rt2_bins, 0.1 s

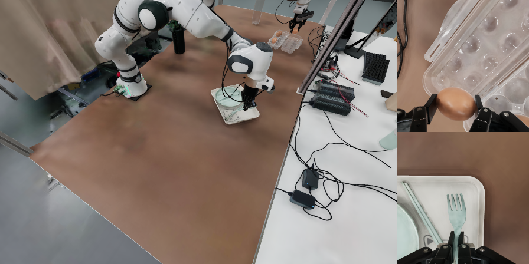R 721 -393 72, 1 -1 -100, 73 -69 1, 8. L 779 652 91, 12 16 -98, -79 -59 -19, 55. Camera 821 -1098 778, -29 50 -82, 87 49 -2

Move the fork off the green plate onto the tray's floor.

0 128 129 120 128 128 128 255 120 122 128 123 130 141 210
